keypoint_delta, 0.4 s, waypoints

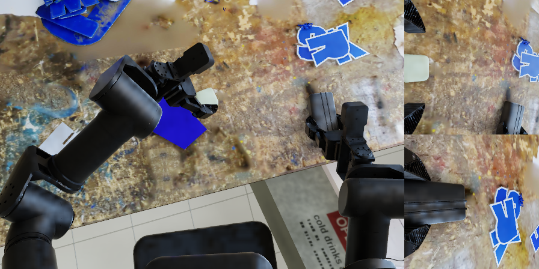R 321 1025 284, -5 75 66, 100 0 7, 62. L 11 959 346, 53 82 23, 40 0 -92, 99. Camera 1046, 0 97 23, 100 0 0

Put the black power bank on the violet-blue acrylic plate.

R501448501510498503489498501 L500500500498500504502500496
